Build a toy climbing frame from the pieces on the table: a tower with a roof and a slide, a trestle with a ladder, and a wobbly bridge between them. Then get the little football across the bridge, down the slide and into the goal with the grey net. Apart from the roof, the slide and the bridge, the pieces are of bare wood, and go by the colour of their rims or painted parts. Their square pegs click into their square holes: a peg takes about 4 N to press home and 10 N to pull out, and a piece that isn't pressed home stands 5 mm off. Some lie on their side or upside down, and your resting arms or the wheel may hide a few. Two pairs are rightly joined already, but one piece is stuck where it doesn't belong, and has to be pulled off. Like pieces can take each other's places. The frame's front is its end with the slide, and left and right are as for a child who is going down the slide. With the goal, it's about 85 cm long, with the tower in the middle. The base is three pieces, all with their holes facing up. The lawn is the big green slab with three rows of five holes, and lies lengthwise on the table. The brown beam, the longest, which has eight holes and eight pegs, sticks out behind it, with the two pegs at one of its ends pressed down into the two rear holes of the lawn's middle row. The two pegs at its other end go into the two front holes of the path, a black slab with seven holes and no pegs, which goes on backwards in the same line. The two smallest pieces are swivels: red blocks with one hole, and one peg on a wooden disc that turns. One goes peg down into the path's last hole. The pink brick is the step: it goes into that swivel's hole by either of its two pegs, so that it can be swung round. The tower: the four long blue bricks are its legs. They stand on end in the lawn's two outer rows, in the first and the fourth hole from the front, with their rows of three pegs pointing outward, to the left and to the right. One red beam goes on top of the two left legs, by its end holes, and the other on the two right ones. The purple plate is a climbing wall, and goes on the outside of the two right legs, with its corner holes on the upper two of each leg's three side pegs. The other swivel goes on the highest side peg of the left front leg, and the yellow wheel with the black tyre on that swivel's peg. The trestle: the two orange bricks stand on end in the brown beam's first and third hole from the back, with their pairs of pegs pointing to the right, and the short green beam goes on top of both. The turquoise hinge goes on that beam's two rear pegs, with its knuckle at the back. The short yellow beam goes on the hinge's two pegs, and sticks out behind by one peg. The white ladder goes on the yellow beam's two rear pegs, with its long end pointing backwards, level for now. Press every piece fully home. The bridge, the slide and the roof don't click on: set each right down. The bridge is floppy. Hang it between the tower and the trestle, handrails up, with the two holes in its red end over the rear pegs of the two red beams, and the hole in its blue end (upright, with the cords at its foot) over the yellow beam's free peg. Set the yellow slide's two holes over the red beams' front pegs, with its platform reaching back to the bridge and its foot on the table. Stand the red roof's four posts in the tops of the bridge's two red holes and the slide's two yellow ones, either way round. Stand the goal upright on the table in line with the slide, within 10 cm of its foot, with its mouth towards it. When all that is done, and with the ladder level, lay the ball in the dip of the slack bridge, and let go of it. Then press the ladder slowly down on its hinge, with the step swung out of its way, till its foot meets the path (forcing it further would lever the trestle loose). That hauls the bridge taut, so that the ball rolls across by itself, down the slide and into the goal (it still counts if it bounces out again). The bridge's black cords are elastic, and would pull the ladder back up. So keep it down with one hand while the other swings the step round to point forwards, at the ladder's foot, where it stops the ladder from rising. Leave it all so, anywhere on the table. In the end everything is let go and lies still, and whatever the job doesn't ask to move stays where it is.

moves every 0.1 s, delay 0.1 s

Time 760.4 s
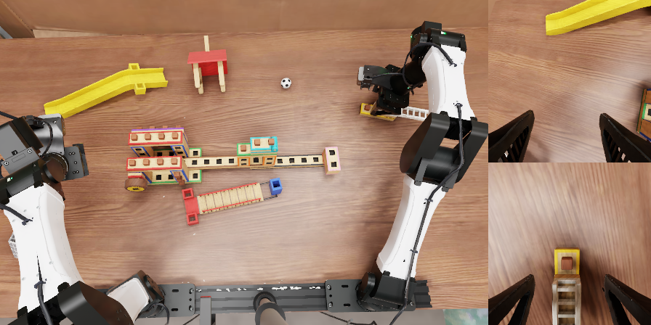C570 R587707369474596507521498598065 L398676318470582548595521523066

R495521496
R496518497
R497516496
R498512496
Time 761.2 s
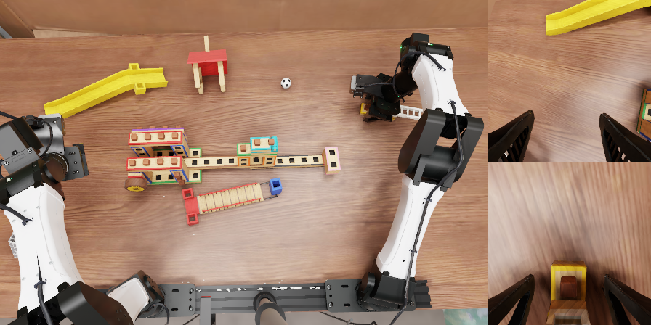C570 R585714368474596507520499598065 L398676318470582548595521523066

R500503497
R500503497
R500502497
R500501498500501499460
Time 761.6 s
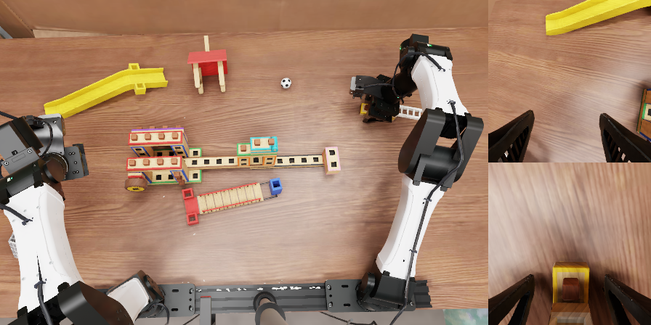C570 R585715368474596506520499598065 L398676318470582548595521523066

R500499499500500499460
R500499497499500499460
R501499498499500499469
R501499499499500499470
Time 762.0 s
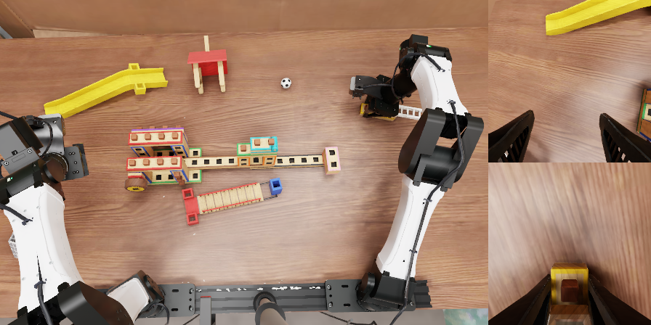C570 R585715368474596507521499598031 L398676318470582548595521523066

R501499499500500499470
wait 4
R501497500
R501495501501501499490
R503485501
R505475501
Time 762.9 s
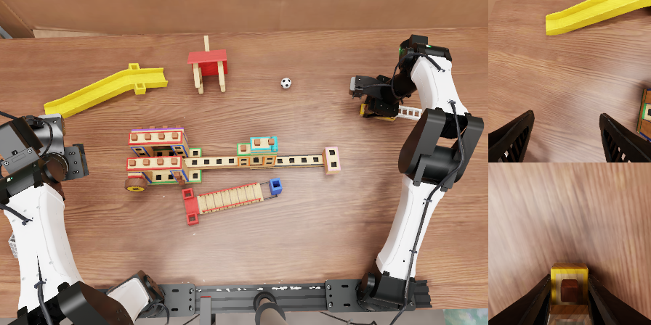C570 R585715368474596506521499598031 L398676318470582548595521523066

R497459499502499500490
R489445505506498499490
R469434502509496499490
R453427500512495499490
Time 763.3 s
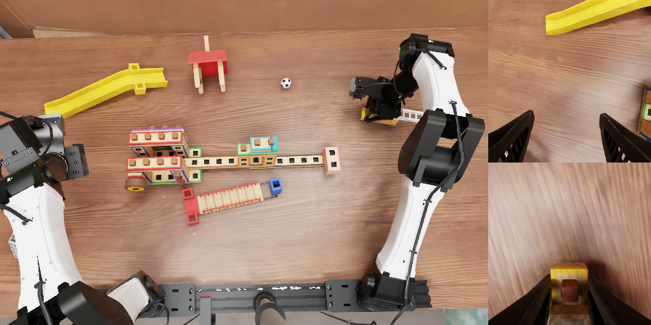C570 R581707362475597499520506598031 L398676318470582548595521523066

R439429491511496500490
R434440481507499501490
R433451474505501502490
R433456472504502502490
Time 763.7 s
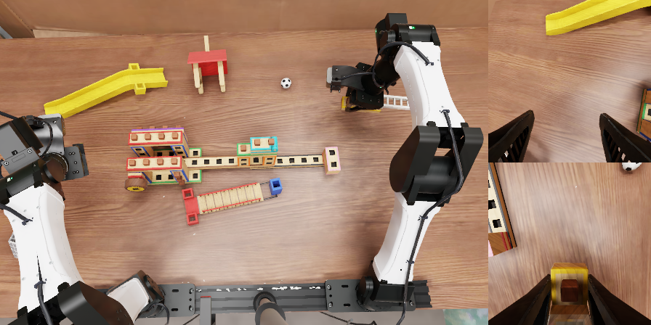C570 R559687356476597505512498599031 L398676318470582548595521523066

R434456469504503502490
R434455469504503503490
R435457465504502504490
R436460463504501504490
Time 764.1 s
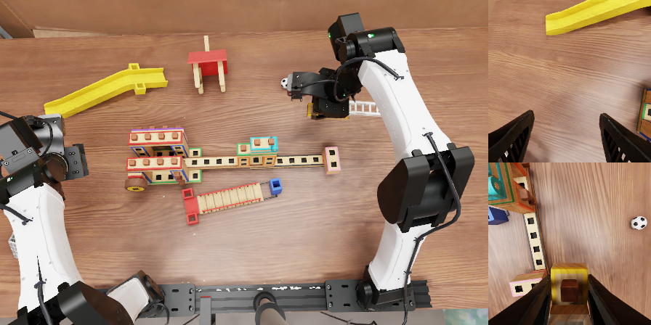C570 R535675345475596507509495600031 L398676318470582548595521523066

R438465461505498504490
R440469462505495505490
R453479468504494504490
R463488477503495503490
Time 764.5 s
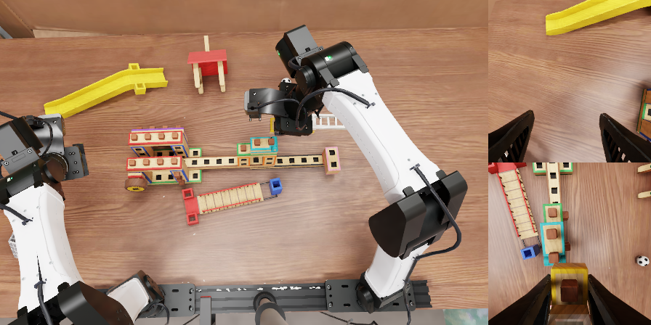C570 R513667330472596507499492600031 L398676318470582548595521523066

R479499490501497501490
R488506499500499500490
R494508505499501500490
R496510507
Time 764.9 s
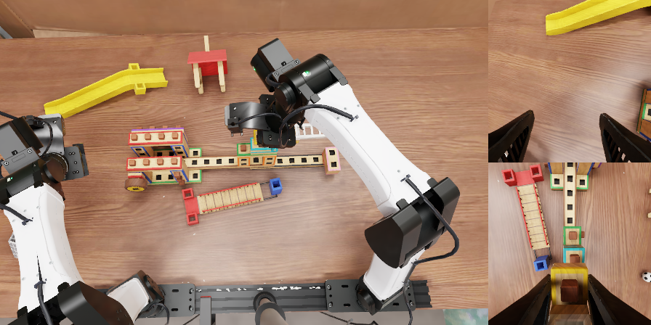C570 R509668326472596506496493600031 L398676318470582548595521523066

R495509506
R496508506
R496506506
R495505506
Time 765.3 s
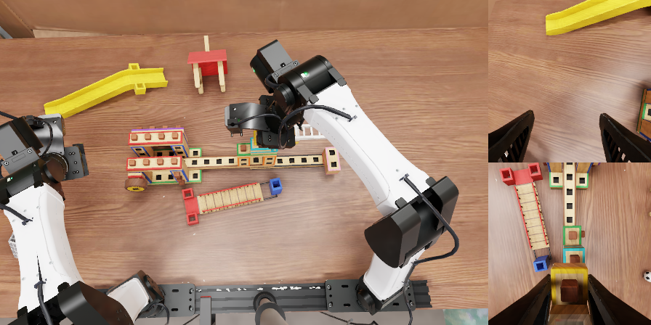C570 R509669326473596506497493600031 L398676318470582548595521523066

R495505506
R495505506
R496503505
R497499504
R498496503
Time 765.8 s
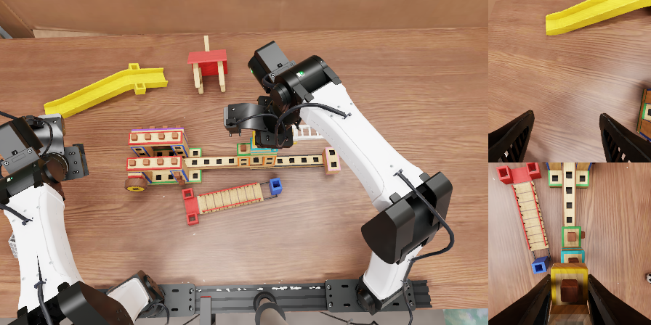C570 R508671327474596504497494600031 L398676318470582548595521523066

R498496502
R498496502
R498496502
R498497502
R499498501
hold
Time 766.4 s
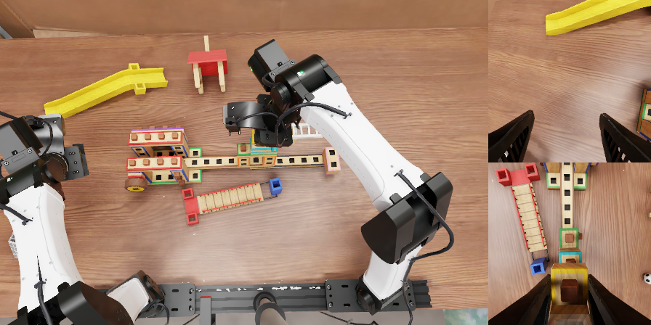C570 R508671328473596506497493600031 L398676318470582548595521523066

hold
hold
R500501500499500499490
R501503501
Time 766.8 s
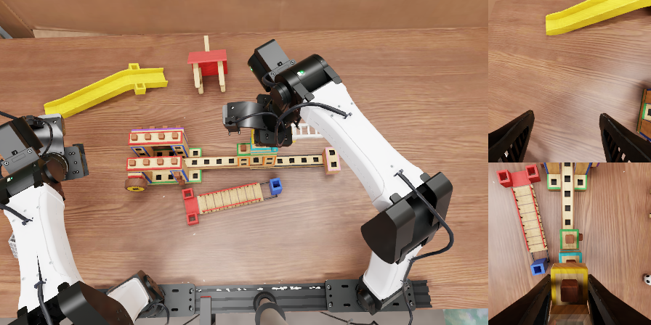C570 R507670328472596505497493600031 L398676318470582548595521523066

R502507500498500499490
R502510499497500498490
R502512499496499498490
R502514499495499497490
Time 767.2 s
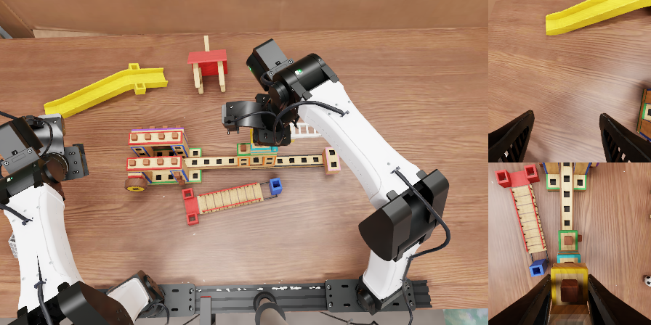C570 R507672328473596504497495600031 L398676318470582548595521523066

R502511499496499498490
R502506499
R503502499
R503501499
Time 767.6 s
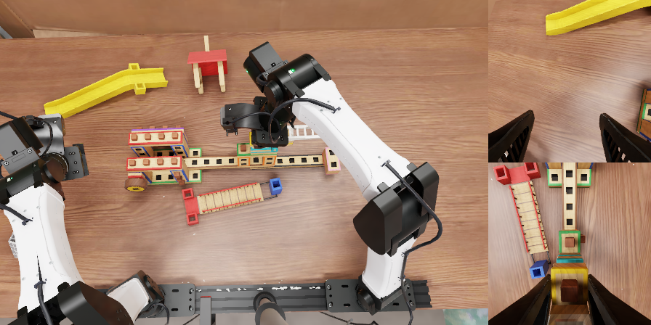C570 R506675328474597501497498600031 L398676318470582548595521523066

R503501499
R503501499
R503501499
R502501499
R502501498
R501501498
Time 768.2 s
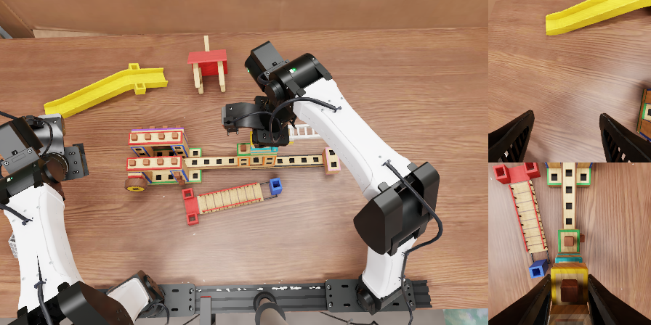C570 R507675329474597501496498600031 L398676318470582548595521523066

R501501498
R501501498
hold
hold
hold
hold
R500500498
hold
R499500498
R499500498
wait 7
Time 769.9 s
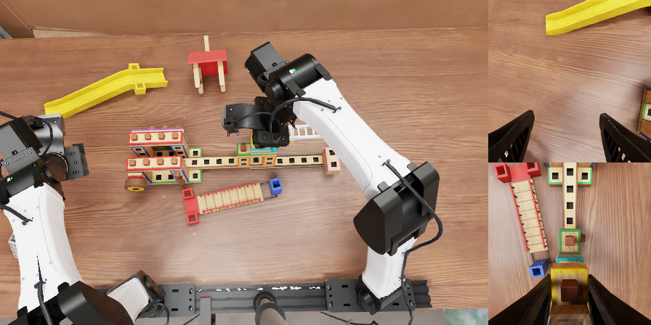C570 R507676328474597500496499600031 L398676318470582548595521523066

R500500500
R500501500500500499490
R500503500
R500504501499500499490
R500506501
R499508502
R499508502498500498490
R500509501
R499508503
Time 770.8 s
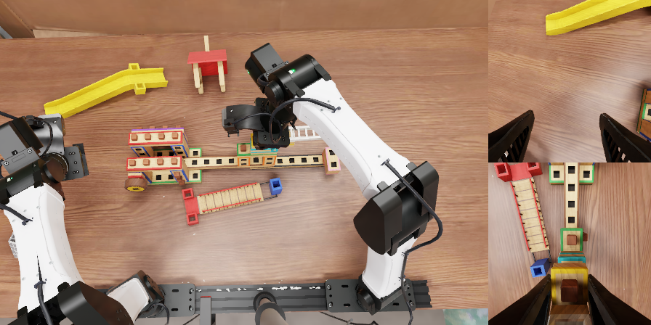C570 R507677328475597499496500600031 L398676318470582548595521523066

R498507503
R498507503
R498507503
R498507503
R498507503
R498507503
R499506502
R499506502
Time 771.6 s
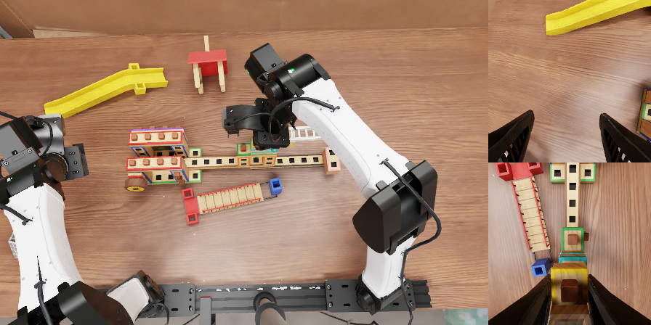C570 R507676328475597498496501600031 L398676318470582548595521523066

R499506502
R500502501
R501499499500500498490
R501498500502500497490
R500497502503501495490
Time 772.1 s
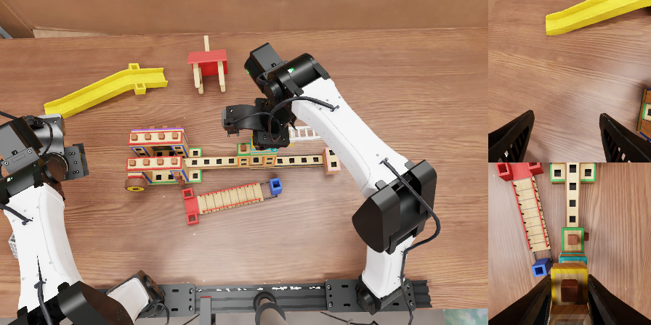C570 R507676328476597498496501600031 L398676318470582548595521523066

R501497502503501494490
R501497503504501493490
R501498504504500495490
R500498504503500497490
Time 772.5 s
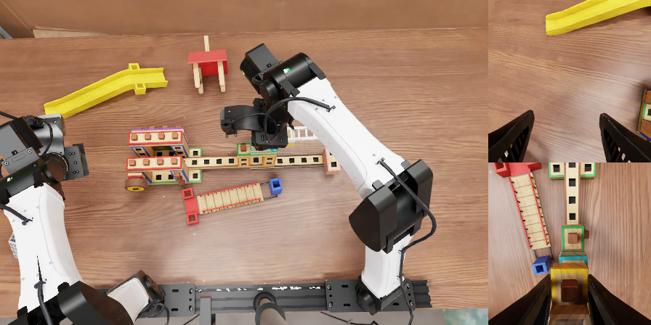C570 R507676327481598499497500600031 L398676318470582548595521523066

R500498503503500498490
R500498503503500498490
R500498503503499498490
R500498502
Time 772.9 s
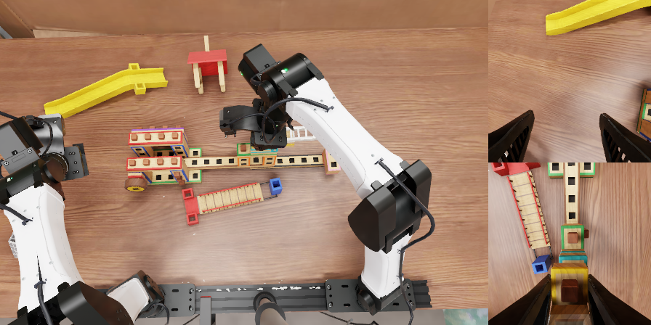C570 R507676328482598500497500600031 L398676318470582548595521523066

R500498502
R500498502
R500498501
R500498501
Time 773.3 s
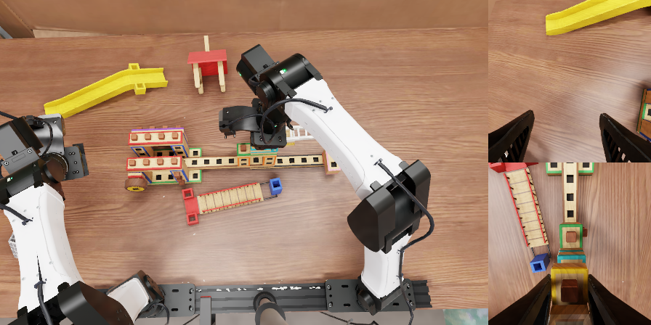C570 R508676328483599501497498600031 L398676318470582548595521523066

hold
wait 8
R500498501500500503490
R501498502500500505490
R500497500499500507490
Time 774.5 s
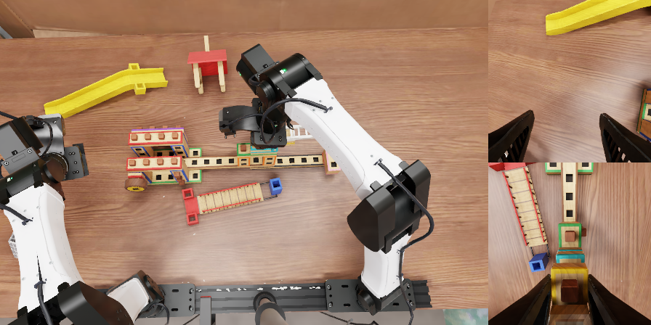C570 R507676328483598502496498600031 L398676318470582548595521523066

R499497499499500508490
R500497496498500507490
R500496494498500505490
R500496494499500504490
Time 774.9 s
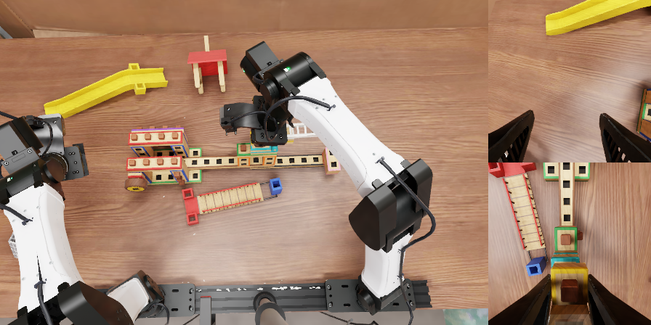C570 R507676330478598501496498600031 L398676318470582548595521523066

R501496494499500503490
R501496494
R501496496
R501496498
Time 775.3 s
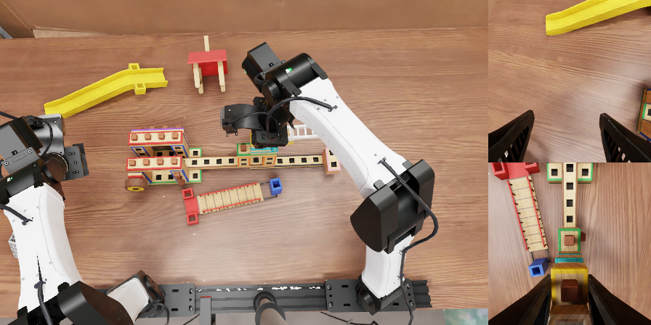C570 R507676328476597500496499600031 L398676318470582548595521523066

R501497499
hold
hold
hold
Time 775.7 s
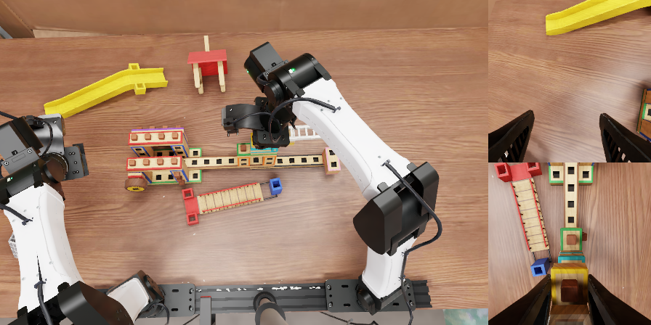C570 R507675328475597500496499600031 L398676318470582548595521523066

hold
hold
R499500500
R499500501
R499500501501500500490
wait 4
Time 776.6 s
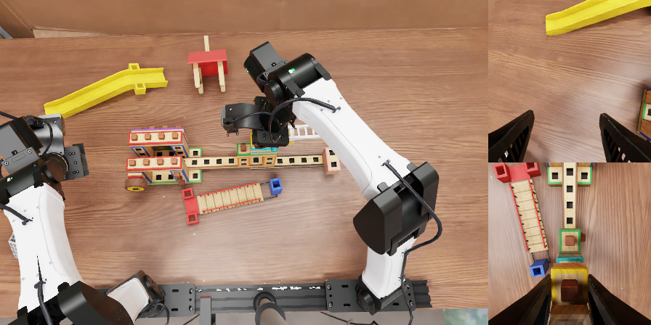C570 R507675328475597500496499600031 L398676318470582548595521523066

R500501500
R501502500
R500504501
R500505501499500499490
R500505501
R500506501498500498490
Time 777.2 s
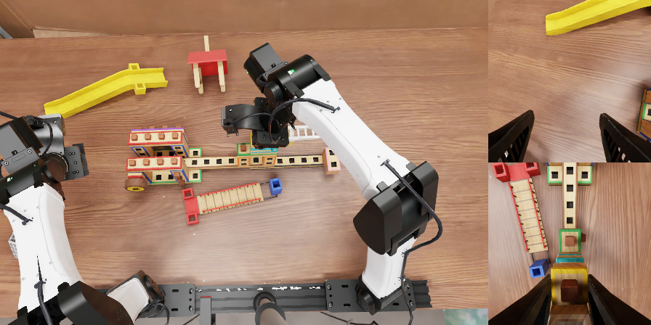C570 R507676328475597500496499600031 L398676318470582548595521523066

R500507501
R500507501
R500507501
R500507501
R500507502
R501507502
R500507502
R499506502
R499504502
R500501502
R500499502
